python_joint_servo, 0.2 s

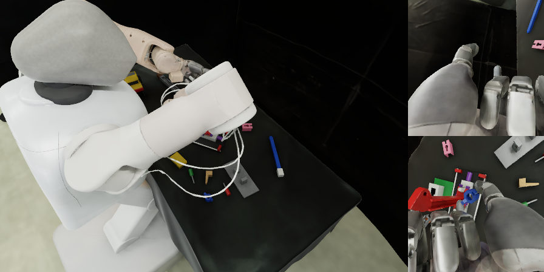R joints 129 -20 -56 126 -138 19 -12, 382 -57 157, 73 -25 -63, -12 -96 24, 39, tips -49 -73 200, -46 -122 200, -22 -78 97, -3 -80 91, 16 -85 80. L joints 90 -50 -14 103 18 -30 -7, 521 46 226, 32 -94 -11, 45 25 -86, 51, tips -49 67 198, -48 129 199, -25 78 97, -3 80 93, 15 86 83. Camera -18 -594 950, 36 49 -79, 80 -61 -1
right.servo_j([2.257, -0.357, -0.973, 2.206, -2.417, 0.326, -0.214])
right.gripper.move(0.039)
right.move_thumb(-0.049, -0.073, 0.200)
right.move_index(-0.046, -0.122, 0.200)
right.move_middle(-0.022, -0.078, 0.097)
right.move_ring(-0.003, -0.080, 0.091)
right.move_little(0.016, -0.085, 0.080)
left.servo_j([1.566, -0.868, -0.241, 1.792, 0.310, -0.532, -0.131])
left.gripper.move(0.051)
left.move_thumb(-0.049, 0.067, 0.198)
left.move_index(-0.048, 0.129, 0.199)
left.move_middle(-0.025, 0.078, 0.097)
left.move_ring(-0.003, 0.080, 0.093)
left.move_little(0.015, 0.086, 0.083)

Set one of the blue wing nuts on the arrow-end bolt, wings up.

right.servo_j([2.198, -0.356, -0.929, 2.184, -2.416, 0.356, -0.231])
right.gripper.move(0.023)
left.gripper.move(0.053)
left.move_thumb(-0.049, 0.068, 0.198)
left.move_index(-0.047, 0.129, 0.199)
